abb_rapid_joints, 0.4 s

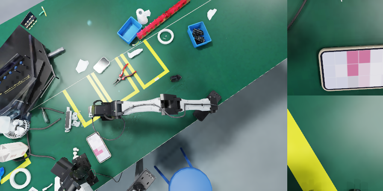R joints 46 155 139 -45 0 0, 442 135 14, 34 33 -88, 71 -71 0, 27. L joints 8 91 77 -74 -5 -63, 281 365 153, 3 9 -100, 95 -33 0, 97. Camera 240 18 1025, 9 -12 -99, -75 -66 1
T_ROB_R: MoveAbsJ [45.6,155.4,138.6,-44.9,0.0,0.2], vmax, fine, tool0;
T_ROB_R: g_MoveTo 27.4;
T_ROB_L: MoveAbsJ [8.1,91.0,77.3,-74.0,-5.1,-62.8], vmax, fine, tool0;
T_ROB_L: g_MoveTo 96.9;

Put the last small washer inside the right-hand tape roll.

T_ROB_R: MoveAbsJ [45.4,155.9,139.6,-46.4,0.0,0.1], vmax, fine, tool0;
T_ROB_R: g_MoveTo 26.0;
T_ROB_L: g_MoveTo 96.7;
